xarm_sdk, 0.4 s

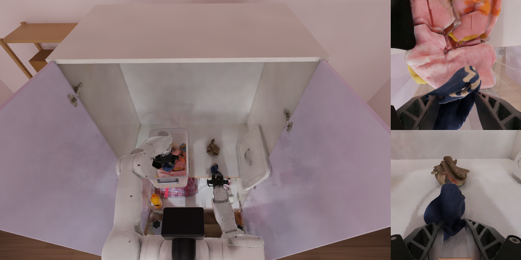R 560 -155 32, 94 5 -34, 5 -100 -1, 20. L 506 164 207, -11 -9 -99, -2 -100 9, 35. Camera -73 -45 1312, 63 4 -78, 5 -100 -1
right.set_servo_cartesian([560.2, -155.1, 32.0, -179.0, -70.3, 1.7])
right.set_gripper_position(213)
left.set_servo_cartesian([506.4, 164.3, 207.2, 174.9, 6.0, -1.8])
left.set_gripper_position(386)

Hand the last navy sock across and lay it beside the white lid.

right.set_servo_cartesian([558.5, -153.3, 30.9, -178.9, -69.7, 1.7])
right.set_gripper_position(571)
left.set_servo_cartesian([519.7, 144.5, 244.4, 170.7, 5.0, 13.7])
left.set_gripper_position(0)
